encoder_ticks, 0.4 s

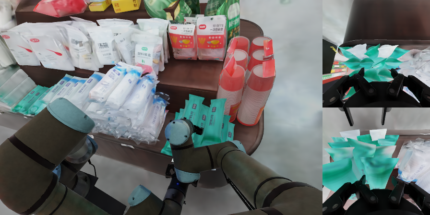R joints 118 -88 138 -175 -102 27, 404 -82 237, 59 9 -80, 0 99 11, 85. L joints -14 -58 122 -120 -24 -126, 271 -106 130, 94 2 -34, -2 100 1, 87. Camera -30 -231 952, 55 33 -77, 34 -93 -16
3389,1047,3617,52,888,2352,85,1894,1386,3437,686,1773,612,87

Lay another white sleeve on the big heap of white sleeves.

3358,941,3537,294,908,2320,85,1898,1566,3282,661,1790,614,87
